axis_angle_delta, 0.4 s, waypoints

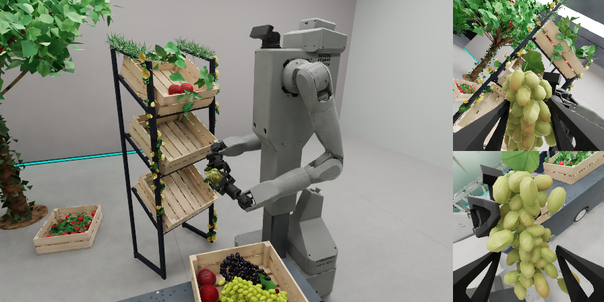R 366 -10 831, 27 85 -46, 81 -46 -37, 87. L 391 32 869, 47 -80 38, -75 -13 65, 58. Camera 750 1244 1466, -31 -89 -34, -95 33 0

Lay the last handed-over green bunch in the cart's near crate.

right position: -0.6 -2.0 1.4; rotation: -0.43 -0.81 -0.39 0.7; gripper: 9.0
left position: 0.1 2.8 -1.3; rotation: -0.42 0.38 -0.82 0.9; gripper: 4.3
